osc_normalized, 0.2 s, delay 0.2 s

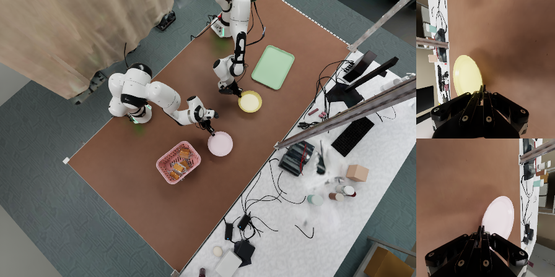R 537 -290 67, 65 -10 -75, 74 -12 66, 6. L 495 95 65, 64 12 -76, -75 -14 -65, 4. Camera 724 -554 1405, -14 16 -98, 75 66 0

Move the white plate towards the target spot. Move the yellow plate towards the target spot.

[-0.003, 0.003, 0.003, 0.000, 0.000, 0.000, 1.00, -0.001, -0.003, 0.001, 0.000, 0.000, 0.000, 1.00]
